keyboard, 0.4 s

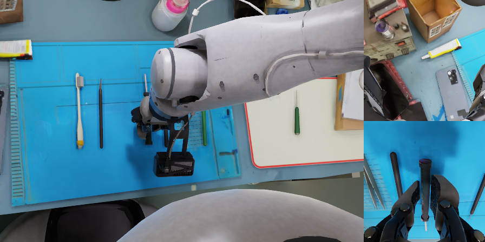R 213 819 135, 2 98 -18, -100 1 -6, 14. L -158 633 205, 19 58 79, 97 1 -23, 121. Camera 852, 32 93 17, 95 -33 0

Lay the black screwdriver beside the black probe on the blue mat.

R> f10 x6
